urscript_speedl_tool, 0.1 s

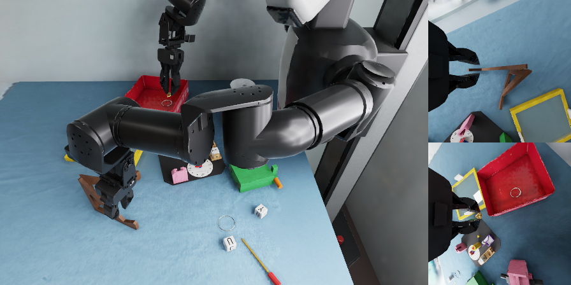R -173 567 893, -11 97 -23, 87 -1 -48, 20. L -262 649 414, -19 98 10, 48 0 88, 24. Camera 724, 0 68 73, 100 0 0

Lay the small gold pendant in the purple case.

speedl(in_tool([-0.024, 0.044, -0.021, 0.05, -0.02, 0.05]), a=5) # right
rq_move(255) # right
speedl(in_tool([0.000, 0.000, 0.000, 0.00, 0.00, 0.00]), a=5) # left
rq_move(187) # left
